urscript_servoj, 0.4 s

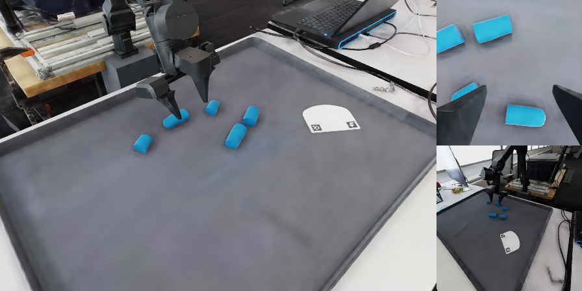R joints -11 107 77 -37 -6 -17, 427 -63 68, 39 4 -92, 12 -99 1, 75. Camera 842 -363 466, -52 47 -71, 66 75 1
servoj([-0.1913, 1.8722, 1.3468, -0.6529, -0.1114, -0.2882])
rq_move(33)

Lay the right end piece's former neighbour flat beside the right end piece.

servoj([-0.0800, 2.2827, 1.9693, -0.9670, -0.1322, -0.4439])
rq_move(34)
